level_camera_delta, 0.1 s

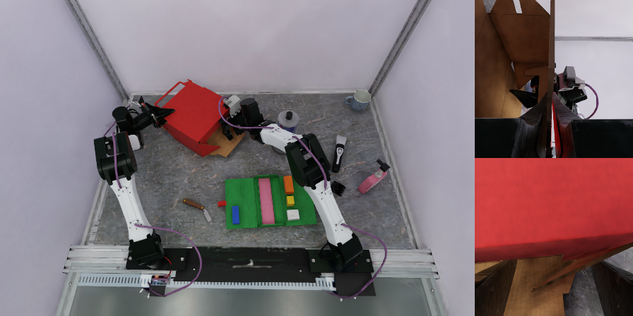R -64 940 699, -65 49 58, 68 2 74, 85. L -297 846 709, 74 1 67, 1 -100 1, 3. Camera 970, -3 87 50, 100 4 0

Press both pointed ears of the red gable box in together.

R494503504505493504501 L500500500500500500497
